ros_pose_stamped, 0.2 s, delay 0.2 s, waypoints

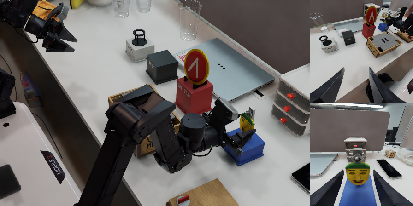R 522 -258 119, 99 -10 -1, -10 -99 1, 67. L 249 261 198, 70 -44 -55, -51 -86 4, 59. Camera -118 -784 890, 41 63 -66, 84 -55 0
right_pose: {position: {x: 0.5219, y: -0.2576, z: 0.1189}, orientation: {x: 0.708, y: -0.035, z: 0.704, w: 0.039}}
right_gripper: {position: 0.0674}
left_pose: {position: {x: 0.2486, y: 0.2608, z: 0.1976}, orientation: {x: 0.853, y: -0.224, z: 0.450, w: 0.141}}
left_gripper: {position: 0.0592}

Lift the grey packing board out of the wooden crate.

right_pose: {position: {x: 0.4414, y: -0.2528, z: 0.1389}, orientation: {x: 0.770, y: 0.039, z: 0.634, w: 0.056}}
right_gripper: {position: 0.0682}
left_pose: {position: {x: 0.2631, y: 0.1916, z: 0.1776}, orientation: {x: 0.942, y: -0.107, z: 0.261, w: 0.183}}
left_gripper: {position: 0.0461}
